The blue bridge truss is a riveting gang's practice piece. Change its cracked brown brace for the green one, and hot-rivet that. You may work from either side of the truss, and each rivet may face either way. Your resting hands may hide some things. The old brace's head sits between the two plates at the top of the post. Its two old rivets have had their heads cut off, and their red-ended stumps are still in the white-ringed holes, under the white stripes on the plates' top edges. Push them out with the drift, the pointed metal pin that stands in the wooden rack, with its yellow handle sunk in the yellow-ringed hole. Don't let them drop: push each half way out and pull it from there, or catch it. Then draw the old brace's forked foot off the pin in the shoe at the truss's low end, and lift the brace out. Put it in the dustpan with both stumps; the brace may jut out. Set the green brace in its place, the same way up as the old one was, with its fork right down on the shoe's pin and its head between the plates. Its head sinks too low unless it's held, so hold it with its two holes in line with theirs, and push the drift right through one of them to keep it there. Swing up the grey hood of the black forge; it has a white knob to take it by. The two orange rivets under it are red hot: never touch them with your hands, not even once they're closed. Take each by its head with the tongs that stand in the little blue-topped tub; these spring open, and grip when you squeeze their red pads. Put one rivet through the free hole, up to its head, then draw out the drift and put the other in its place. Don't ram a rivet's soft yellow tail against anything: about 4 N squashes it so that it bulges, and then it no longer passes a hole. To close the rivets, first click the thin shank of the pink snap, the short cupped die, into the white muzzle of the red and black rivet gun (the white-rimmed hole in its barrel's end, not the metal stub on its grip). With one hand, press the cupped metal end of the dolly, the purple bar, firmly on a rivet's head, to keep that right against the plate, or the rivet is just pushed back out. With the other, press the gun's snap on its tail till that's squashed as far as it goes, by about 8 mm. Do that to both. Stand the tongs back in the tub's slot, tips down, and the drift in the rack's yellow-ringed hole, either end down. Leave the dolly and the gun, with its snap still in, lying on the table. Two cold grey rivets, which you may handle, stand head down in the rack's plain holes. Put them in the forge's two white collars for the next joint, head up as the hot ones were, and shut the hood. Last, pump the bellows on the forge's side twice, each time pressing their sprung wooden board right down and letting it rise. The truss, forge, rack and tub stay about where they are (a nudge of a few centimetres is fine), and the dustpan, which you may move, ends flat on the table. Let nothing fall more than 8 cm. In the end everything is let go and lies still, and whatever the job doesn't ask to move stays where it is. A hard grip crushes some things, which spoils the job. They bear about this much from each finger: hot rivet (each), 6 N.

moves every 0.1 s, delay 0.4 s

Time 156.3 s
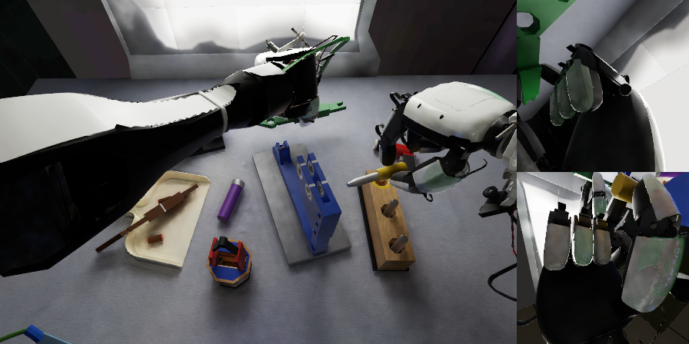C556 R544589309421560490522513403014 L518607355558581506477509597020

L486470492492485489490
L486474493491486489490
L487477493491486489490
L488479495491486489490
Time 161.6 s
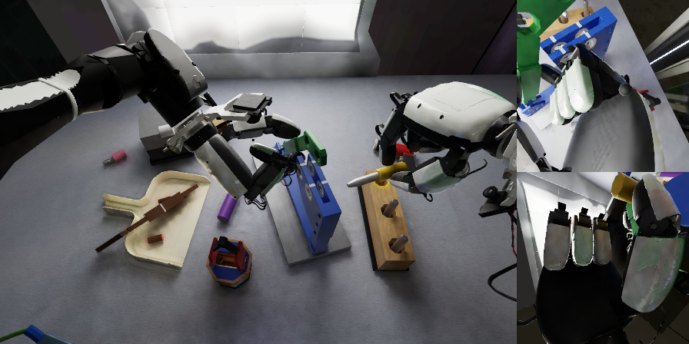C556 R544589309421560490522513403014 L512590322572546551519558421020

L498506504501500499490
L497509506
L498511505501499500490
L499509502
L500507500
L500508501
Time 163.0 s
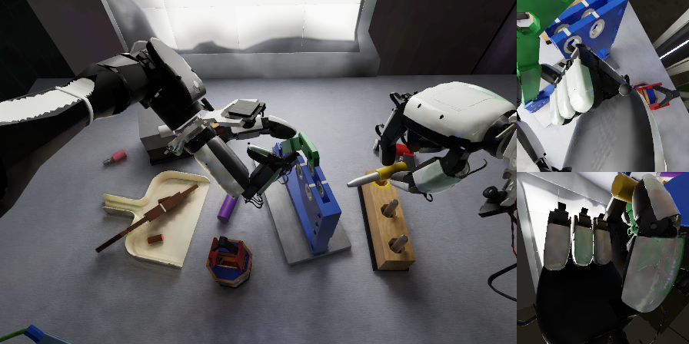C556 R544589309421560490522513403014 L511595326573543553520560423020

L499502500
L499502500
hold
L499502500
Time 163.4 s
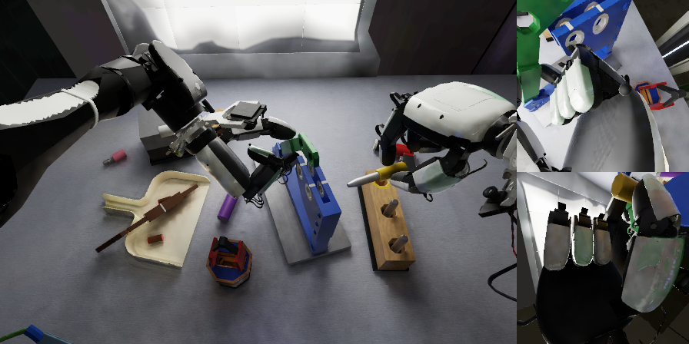C556 R544589309421560490522513403014 L511596327573543553521560423020

L498502501502499499490
L499502500503499500490
L498502500503499501490
L499502500503499501490
L499502499504499501490
L499504498506499502490
L499504498508499503490
L499505497510499503490
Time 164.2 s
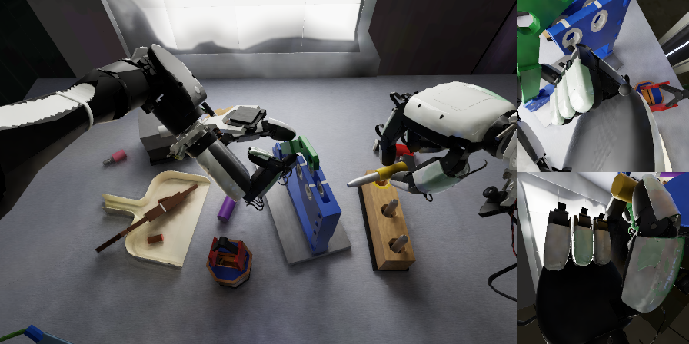C556 R544589309421560490522513403014 L511596326573541555521563425020

L499505497511499503490
L498505497512499503490
L499506497512499503490
L498504499507499502490
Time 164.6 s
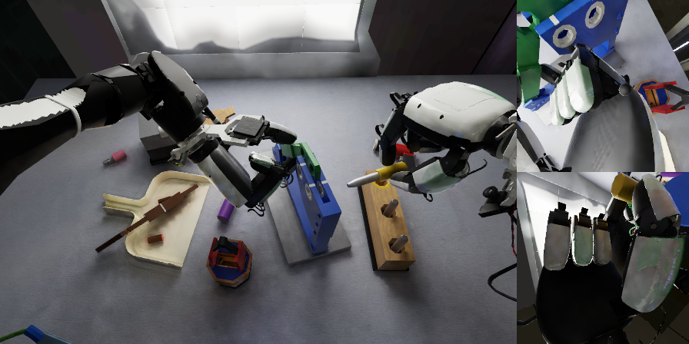C556 R544589309421560490522513403014 L511597325572538558520569430020

L498501500503499501490
hold
L499500502
hold
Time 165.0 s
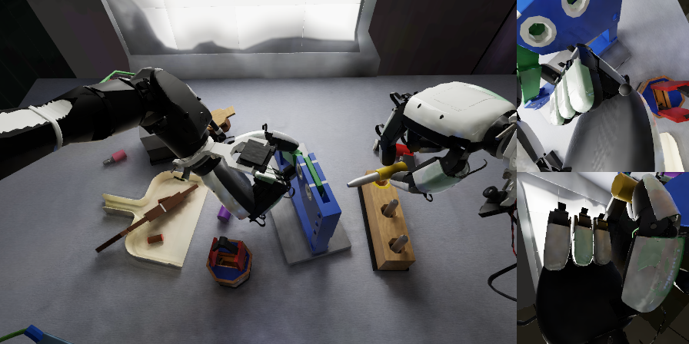C556 R544589309421560490522513403014 L512599323571532563517579441020

hold
hold
R498500500500501500490
R496500499
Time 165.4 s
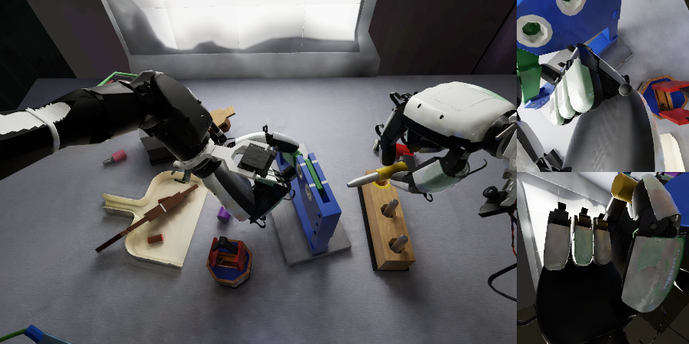C556 R544589309421560490522513403014 L512600323570532564517580442020

R493500498500501500490
R492500498500501501490
R491499498500502501490
R493499498
R492499498
R492500498500501501490
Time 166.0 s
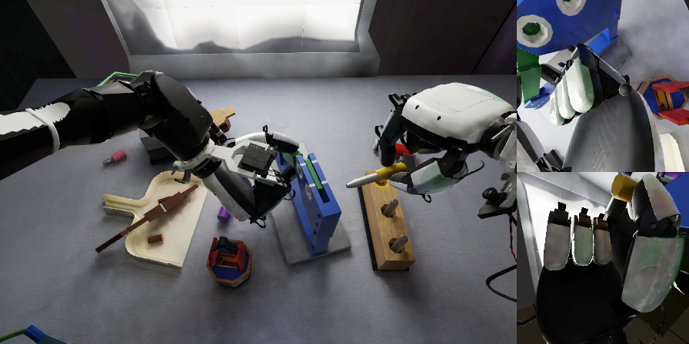C556 R543590309421561491521513403014 L512600323570532564517580442020

R493500499500502501490
R492499498500502501490
R492499498
R494499498
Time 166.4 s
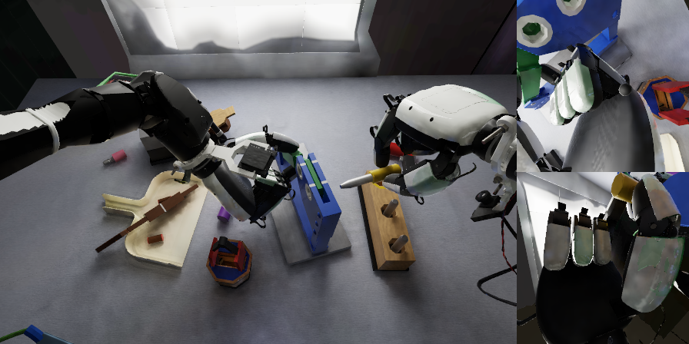C556 R541589309421561493519513403014 L512600323570532564517580442020

R494500498
R494500499
R494500499
R494500499
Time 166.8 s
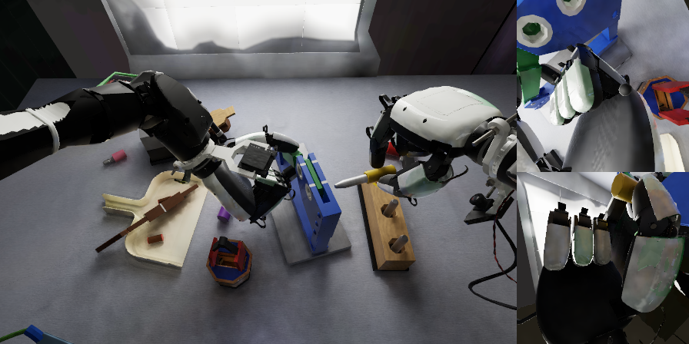C556 R539589308421561495516513402014 L512600323570532564517580442020

R494500498
R495500499
R494500498
R494500498
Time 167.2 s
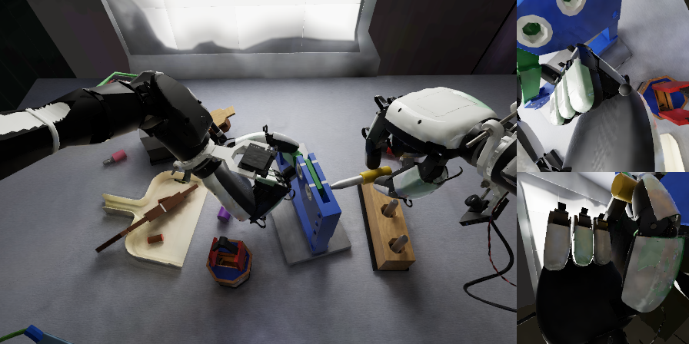C556 R538589308420560495516513402014 L512600323570532564517580442020

R493499498
R493499498
R493500498
R493500499
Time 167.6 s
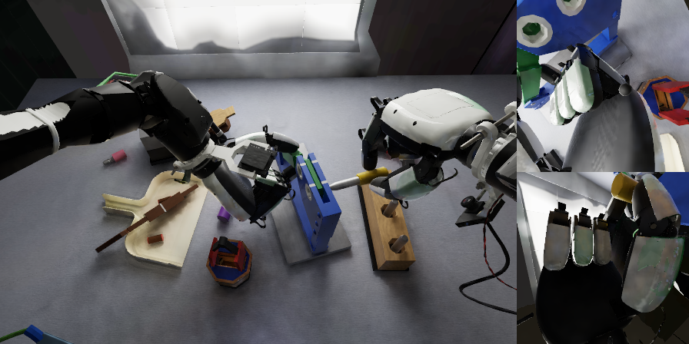C556 R537589308421560495516513402014 L512600323570532564517580442020

R493500498
R492500498
R492500497
R492500497
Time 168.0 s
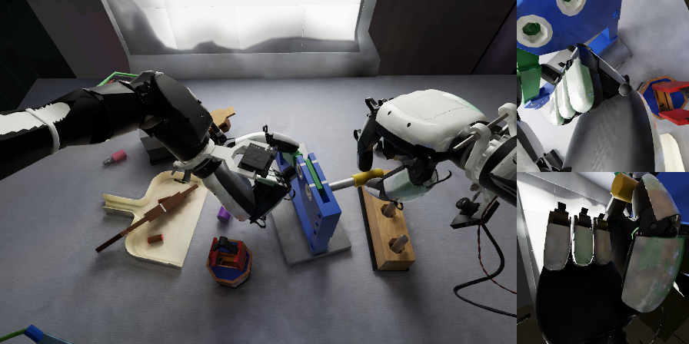C556 R535589307420560495516513402014 L512600323570532564517580442020

R492501497
R492501497
R493501497
R493500497
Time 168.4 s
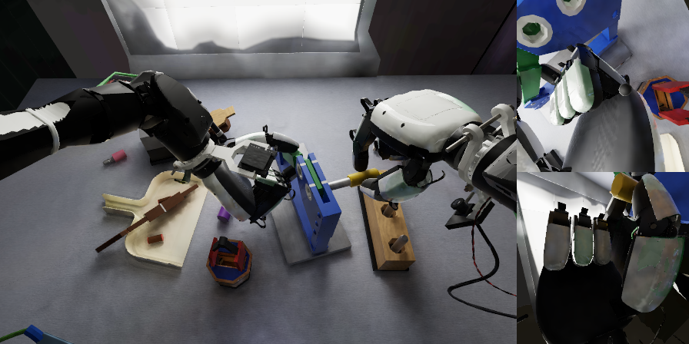C556 R533589307421561496516514402014 L512600323570532564517580442020

R493500497
R492500497
R493501497
R493501497
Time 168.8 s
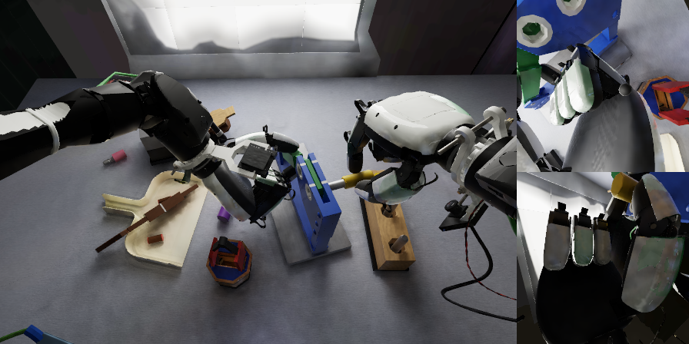C556 R531589306420560495516514402014 L512600323570532564517580442020

R493501498
R492500497
R493500497
R493500497
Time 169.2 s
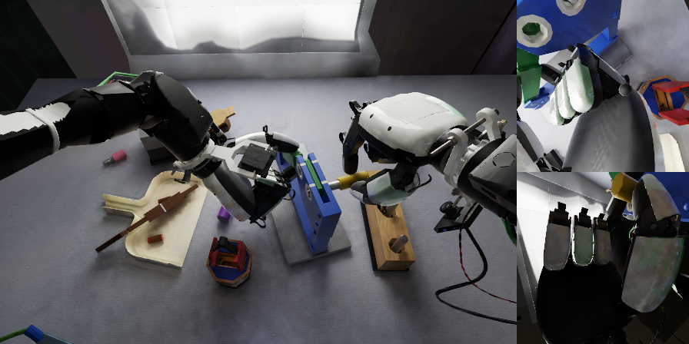C556 R530589306420560496516514402014 L512600323570532564517580442020

R493501498
R493500497
R493500497
R495500498
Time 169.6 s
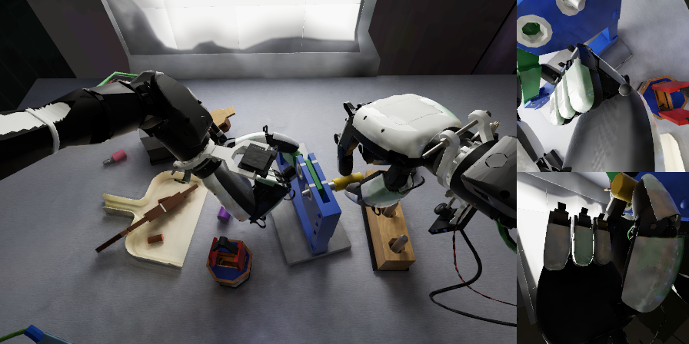C556 R528589305420560495516514402014 L512600323570532564517580442020

R497501499
R498501499
hold
hold
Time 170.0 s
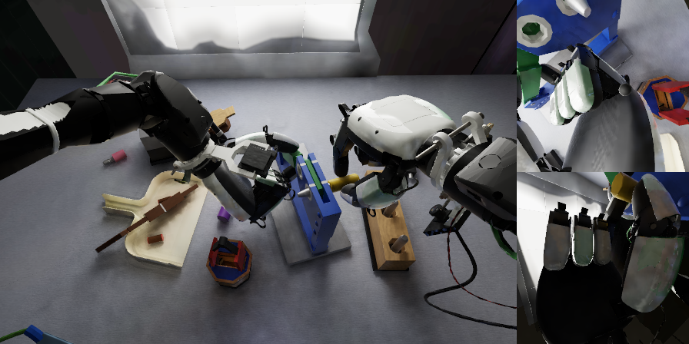C556 R526589305420560495516514402014 L512600323570532564517580442020

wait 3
R500500500500501500519 L500500500500500500519
R500500500500501500519 L500500500500500500519
R500499500500500500516 L500500500500500500516
R500500500500500500510 L500500497499501500510
R501500500500500499507 L501500496499502500507
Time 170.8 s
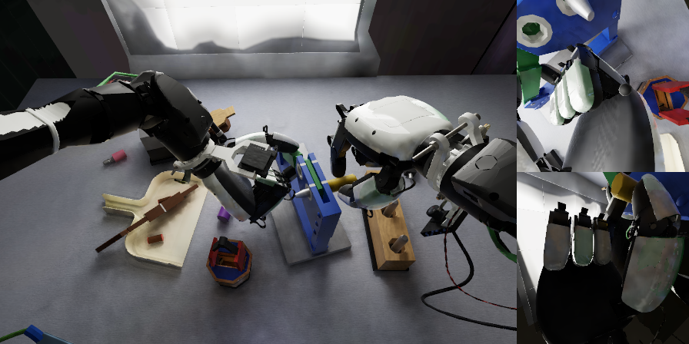C556 R525589305420560495516514402014 L512600323570532564517580442020

R501500500500500500506 L501500496499502500506
R500499500500500500505 L501500497499501500505
R500500500500500500505 L501500498500500500505
R501501501501498502505
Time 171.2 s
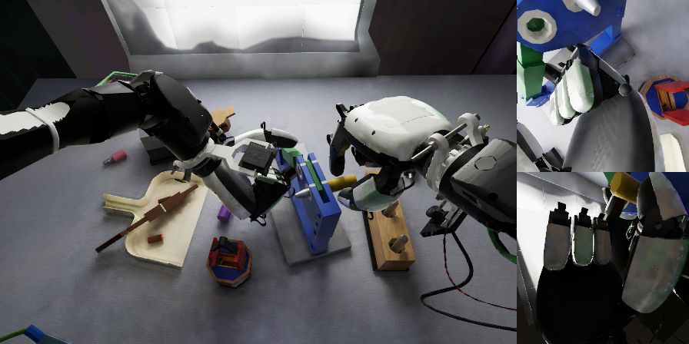C556 R525589305420560496516514402022 L511600324569532565517580443029

R503502502502496505505
R507504502502497503500
R511506504503495503500
R508506504505493507500
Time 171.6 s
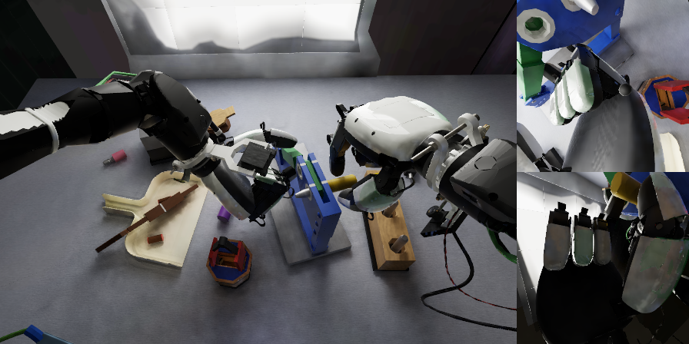C556 R525589304420559495516514402023 L511600324569532565517580442030

R510508504504494503500
R511508503502498499500
R506503503
R503501502
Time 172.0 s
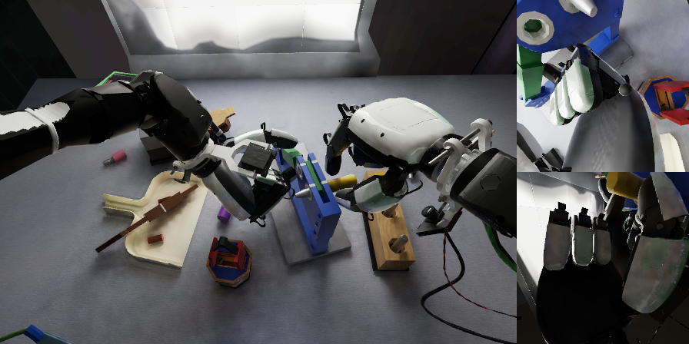C556 R524589304415552492520518404023 L511600323569532565517580442030

R503500502
R502500502
R502500501
hold
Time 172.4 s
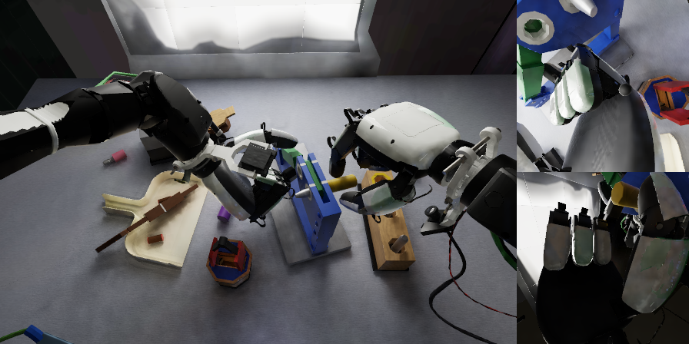C556 R526591305414549488525522406023 L511600324569532565517580442030

hold
hold
hold
R500500500500500500474 L494500498500501500513
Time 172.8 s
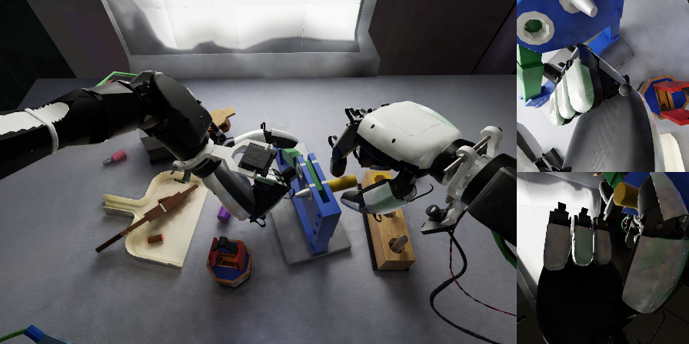C556 R526591305414550489525522406023 L511600324569532565517580442030

R500500500500500500474 L488501496500501500513
R500500500500500500485 L483501496499500500511
R500500500500500500487 L483502497499499500507
R500500500500500500487 L486497502500500500506
R500500500500500500487 L489493506501500500505
L490491509501500501505
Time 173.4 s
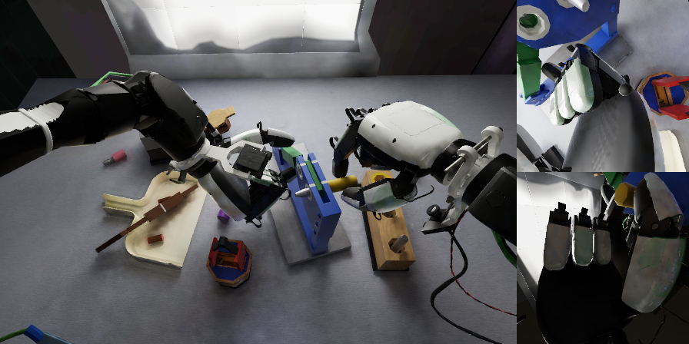C556 R527591305414550489525522406016 L509600323570531564516581443036

L490489512501500501505
L492490511501500500505
L491491508505501501505
L489491504508503503505
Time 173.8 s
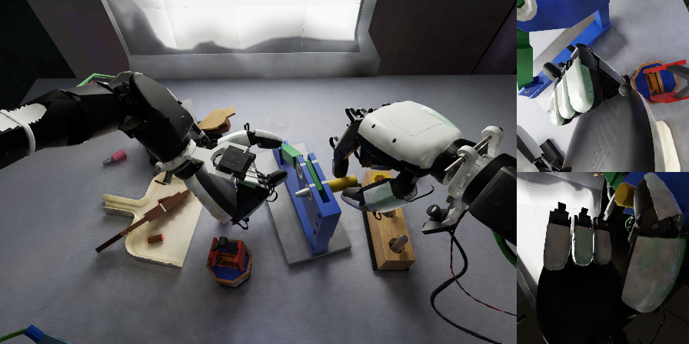C556 R527591305414550489525522406016 L505599323570532564516580442038

L487490503509504504505
L486489503510504504500
L486490502511504504500
L485490502512504504500
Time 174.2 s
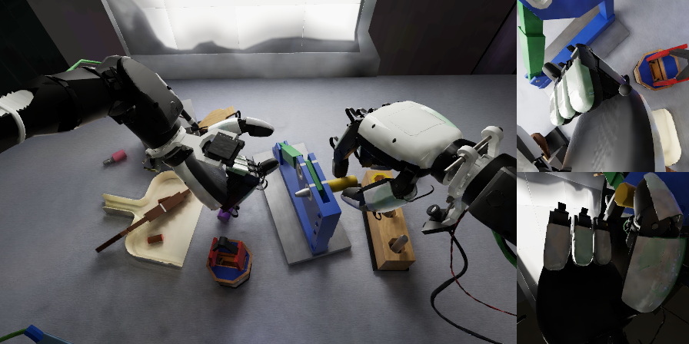C556 R527591305414550489525522406016 L501596326571531564513583446038

L490492501507502502500
L489492502508503503500
L488493501511505504500
L488493501511505504500
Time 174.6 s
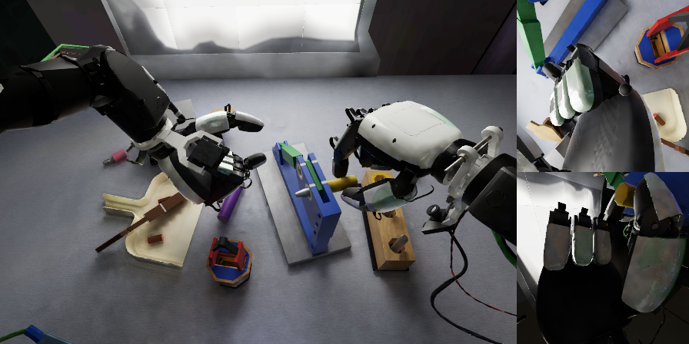C556 R527591305414550489525522406016 L497594327573527563506589455038

L486493501511505505500
L485493501513507506500
L489493501510505503500
L489494500511505503500
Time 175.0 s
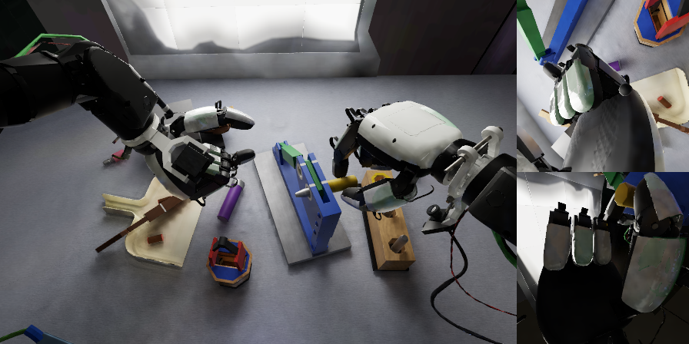C556 R527591305414550489525522406016 L493592327575523562498595467038

L488495499513507505500
L491496499509505504500
L491496500509505504500
L491496499512507505500
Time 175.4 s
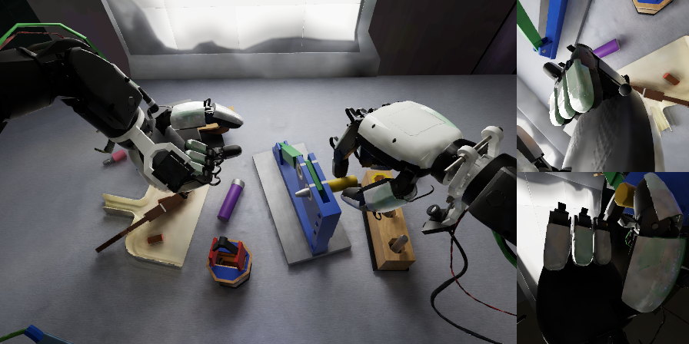C556 R527591305414550489525522406016 L488590327579519558490598482038

L493496499509506504500
L492497499509506504500
L492498499511507505500
L493498499509506504500
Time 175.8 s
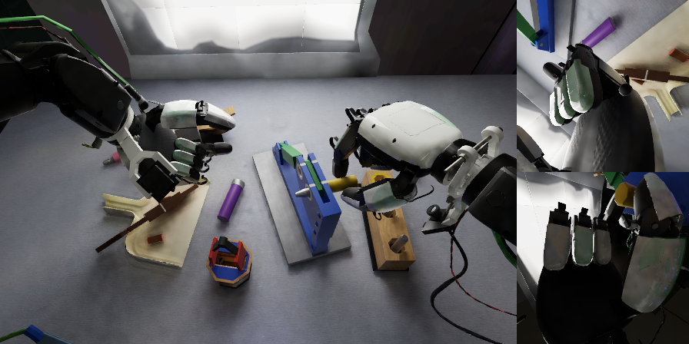C556 R527591305414550489525522406016 L485589326583516554483598498038

L494498498509507504500
L494499498510508505500
L494499499509506504500
L494500498508506504500
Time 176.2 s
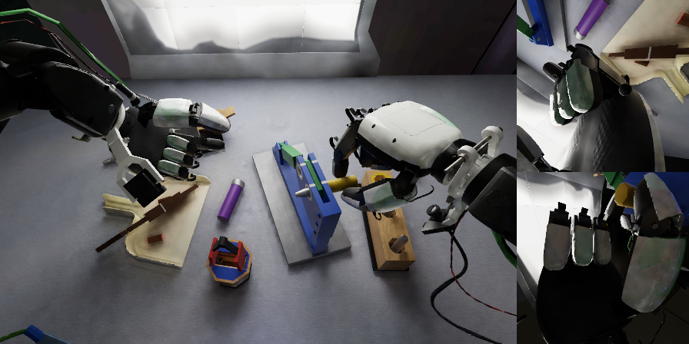C556 R527591305414550489525522406016 L482588326587514546476596516038

L494500498509508505500
L495500498509507505500
L495500498510508505500
L495500497511510506500
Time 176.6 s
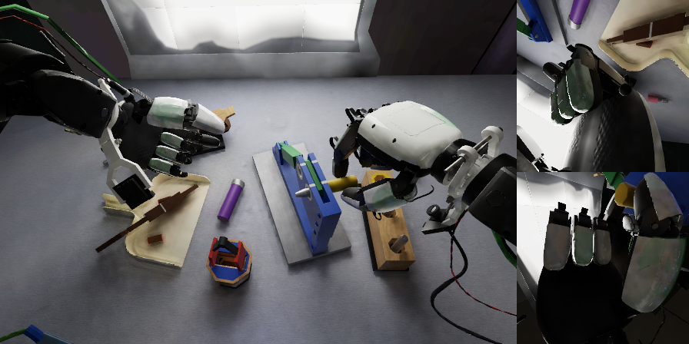C556 R527591305414550489525522406016 L480588326591513539473591531038

L495500498508507505500
L496500498508507505500
L496501498511510506500
L496501498513512507500
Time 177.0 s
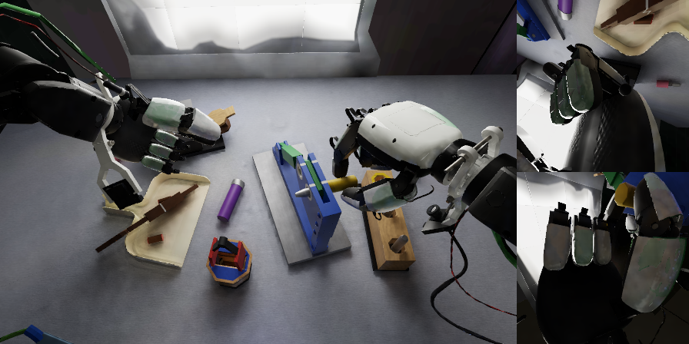C556 R527591305414550489525522406016 L478588325594516530471584547038

L495501498513512507500
L496501498512512507500
L496501498512512508500
L497500499512513508500
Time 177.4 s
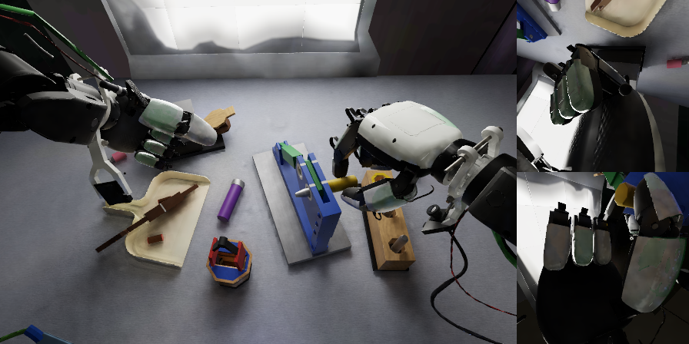C556 R527591305414550489525522406016 L477588325596520520472573562038

L498500498512513507500
L499500499507507503500
L499501499502502501500
hold
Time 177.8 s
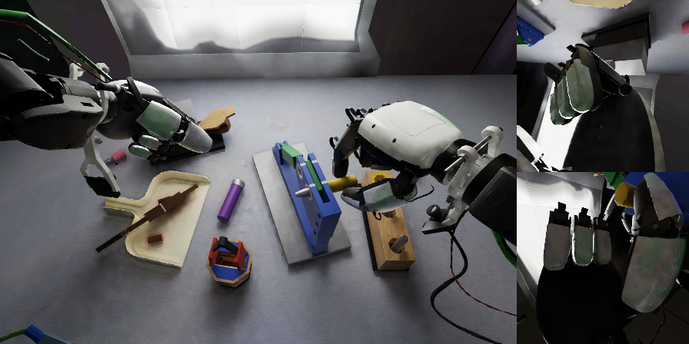C556 R527591305414550489525522406016 L476588324596527509476560576038

hold
hold
L499501499505505503500
L499501499509510506500
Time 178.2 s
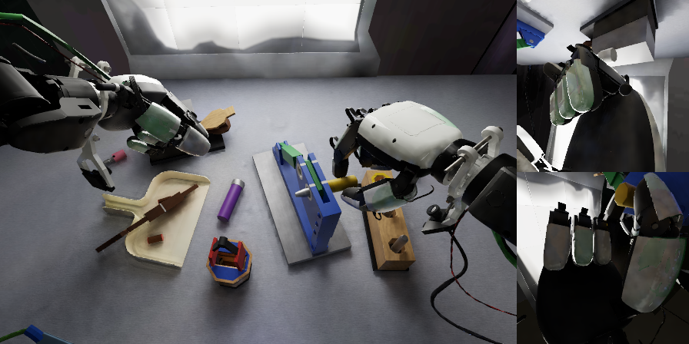C556 R527591305414550489525522406016 L475588324595532501482550585038

L499500499512513507500
L499500500513514507500
L499500500512514507500
L500500501511513507500
L500499502512513507500
L500500502512513507500
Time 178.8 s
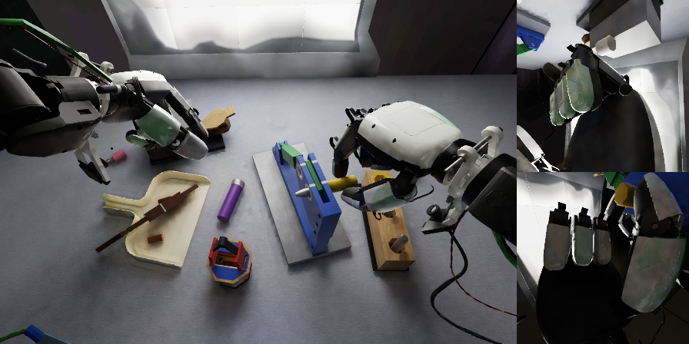C556 R527591305414550489525522406016 L475588324591540493491537592038

L500500501511513507500
L500501502511513507500
L501500502511514507500
L501500503512514507500
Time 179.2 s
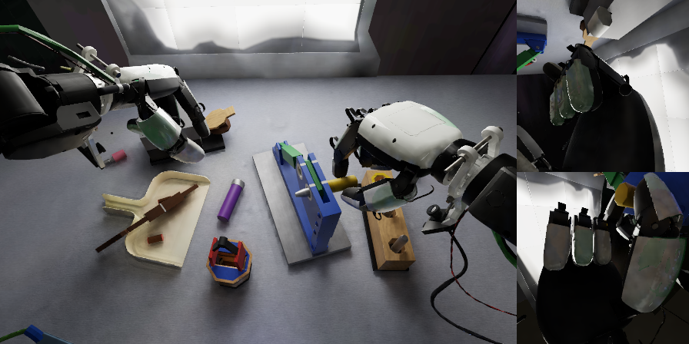C556 R527591305414550489525522406016 L475588324584552483507521598038

L501500503511515507500
L501500502511514507500
L500501504511514508500
L502499503510513506500
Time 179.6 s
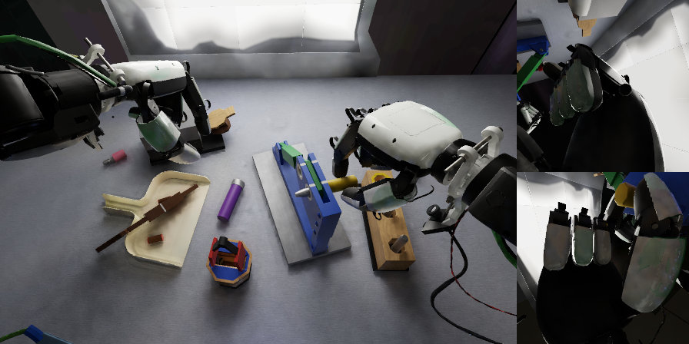C556 R527591305414550489525522406016 L474589324575562478522508597038

L500500505511514507500
L500500504510514507500
L498500505510514508500
L498500506510514508500
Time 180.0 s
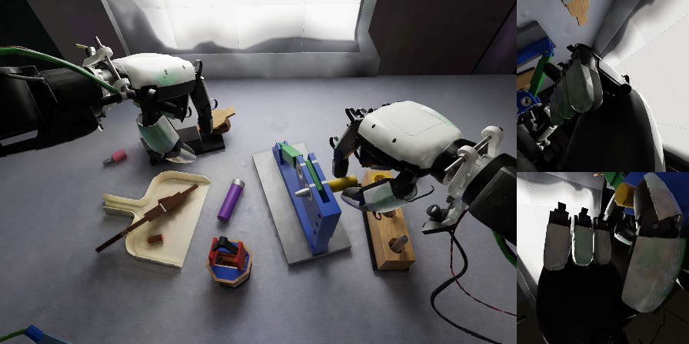C556 R527591305414550489525522406016 L473589325561575475543495590038

L497499508510514508500
L497499508509514509500
L495499509509514510500
L495499510510514509500
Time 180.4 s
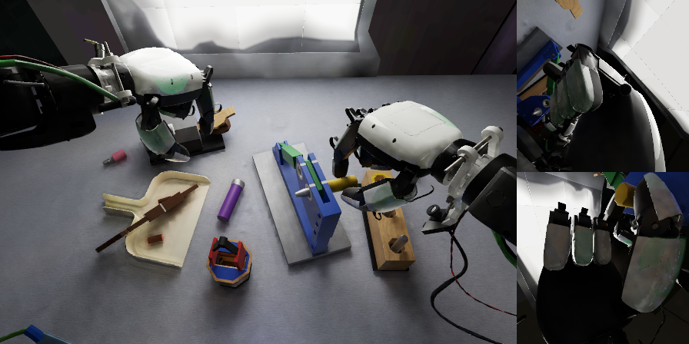C556 R527591305414550489525522406016 L472590326547585475561489579038

L494498510509512509500
L493499509506510508500
L495498509505508506500
L495498509505507506500
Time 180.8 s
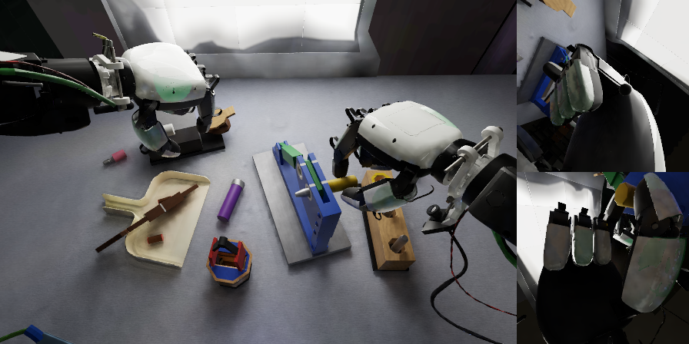C556 R527591305414550489525522406016 L469590328531592479575490565039

L495498508504506505500
L496498507503505504500
L495498507503504504500
L496498506503504504500
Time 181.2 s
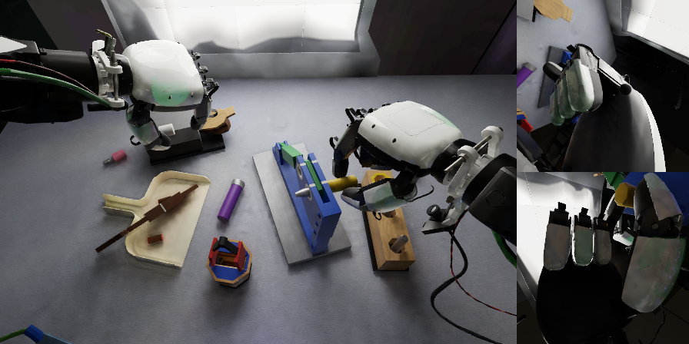C556 R527591305414550489525522406016 L466590332516598485585494552039

L498498505502503503500
L498498505502502503500
L498498505502502502500
L498498504502502502500
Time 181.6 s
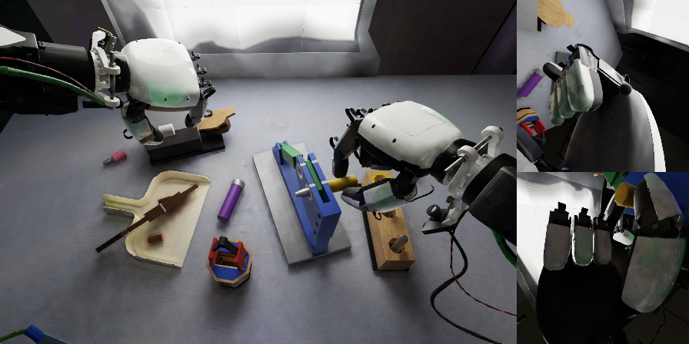C556 R527591305414550489525522406016 L463590334509599488589498546039

L498498504502502502500
L498498505502502502500
L498498505501502502500
L497498505501502502500
